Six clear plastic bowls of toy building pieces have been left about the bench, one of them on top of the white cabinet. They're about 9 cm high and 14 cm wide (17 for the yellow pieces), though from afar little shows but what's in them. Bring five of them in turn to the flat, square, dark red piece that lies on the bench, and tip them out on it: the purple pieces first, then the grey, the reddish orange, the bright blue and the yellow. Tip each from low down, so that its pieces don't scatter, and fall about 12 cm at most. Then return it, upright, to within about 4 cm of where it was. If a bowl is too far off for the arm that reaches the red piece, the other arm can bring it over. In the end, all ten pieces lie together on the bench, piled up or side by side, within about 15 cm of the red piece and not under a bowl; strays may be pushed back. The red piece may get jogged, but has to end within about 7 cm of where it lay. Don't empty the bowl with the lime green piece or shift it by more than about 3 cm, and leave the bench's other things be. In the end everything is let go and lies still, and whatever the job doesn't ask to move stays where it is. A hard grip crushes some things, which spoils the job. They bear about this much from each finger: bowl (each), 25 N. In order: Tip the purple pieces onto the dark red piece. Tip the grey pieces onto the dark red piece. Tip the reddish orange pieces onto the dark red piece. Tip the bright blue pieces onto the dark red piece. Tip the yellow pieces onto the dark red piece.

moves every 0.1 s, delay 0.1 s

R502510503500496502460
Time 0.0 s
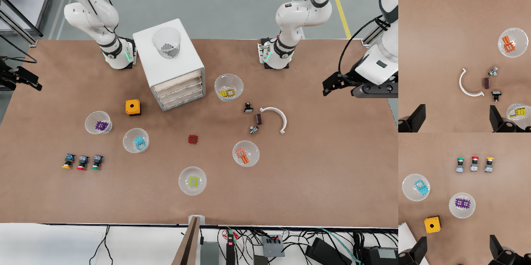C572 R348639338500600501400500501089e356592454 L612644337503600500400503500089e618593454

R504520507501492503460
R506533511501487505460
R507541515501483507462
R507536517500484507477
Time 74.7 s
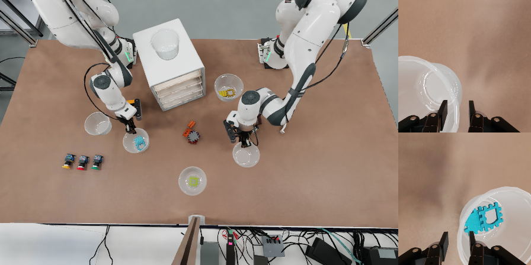C572 R402746337506597475528474408034e365602426 L552747319508596474473527592034e603615413

R506506494498501498474 L498458515
R505502496498501498489 L501451521
R504501497 L503449530504499500500
R504501498 L506449537506499500500
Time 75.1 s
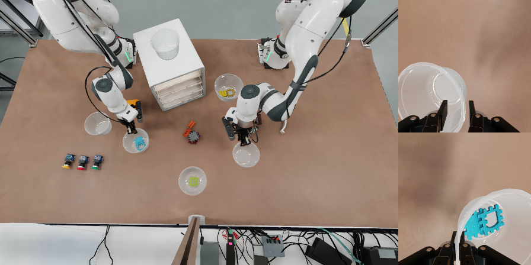C572 R402749335506597475528474408007e366604423 L549737319507595471473530591034e604610417

R504501498 L508462534506500500500
R503497499 L509467538506501500500
R502495500 L508471540507501501500
R501494501 L507479536507501501500
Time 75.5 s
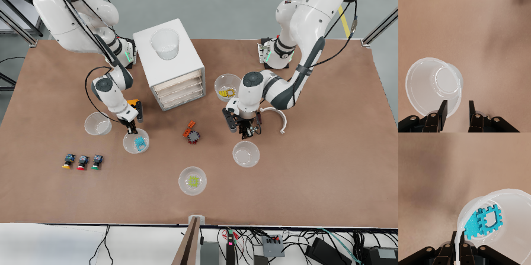C572 R403748334507596474527473408007e366604423 L549726326507596473471528592034e606604426

R501484501 L507479537507501500500
R501474501 L506478540507501500500
R500470502 L505482536507501501500
R496470504 L506485531506501501500
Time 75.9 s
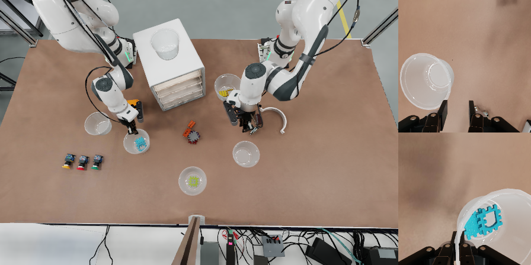C572 R405747333508596473527472408007e366603423 L548720333506597477471524593034e607600433

R494473507 L507489525505501500500
R493476508 L507492521505501500500
R494479510 L505493520505501500500
R494481510 L504493519505502501500
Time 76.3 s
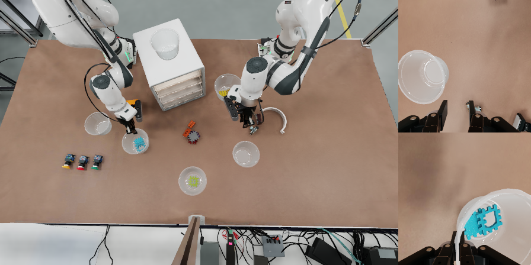C572 R405741332508596472526471408007e365601426 L549718337506597478471523593034e607598437

R494481511 L504493519505502501500
R493484511 L505493517504502501500
R493486511 L505494516504501500500
R493489511 L505494514504501500500
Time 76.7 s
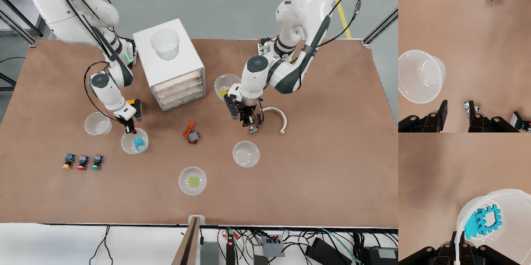C572 R405739332508596472526471408007e365601428 L549717339506598479471521593034e608598438

R493490512 L504495514504501500500
R493491512 L504495513504501501500
R493491512 L504495513504501501500
R494491510 L504495511503501500500
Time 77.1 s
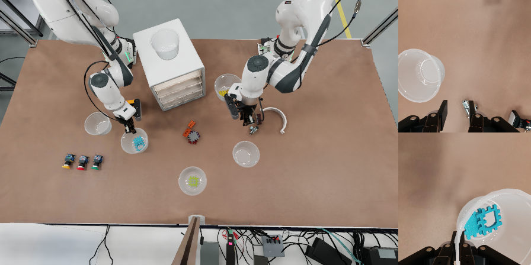C572 R405738332508596473526472408007e365600429 L549717340506598481471520594034e608598439

R495493508 L503496508
R497496505 L501498504
R499499502
hold
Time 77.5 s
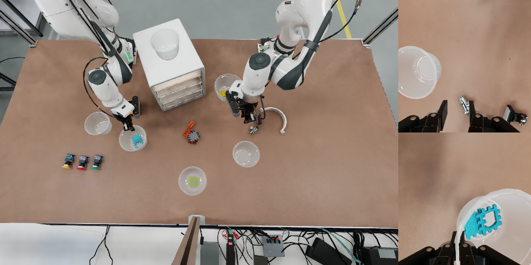C572 R403736335507596474527473408007e364598433 L550716342506598482472518594034e608597441

R501502498 L499502499
R502502497 L499501498
R502502497 L499501498
R502502497 L498501498
R502502497 L498501498
R502502497 L498501498
R502502497 L498501498
R502502497 L498501498
R510491500502501497500 L498501498
R518479503504503495500 L498501498
R530463508507504493500 L498501498
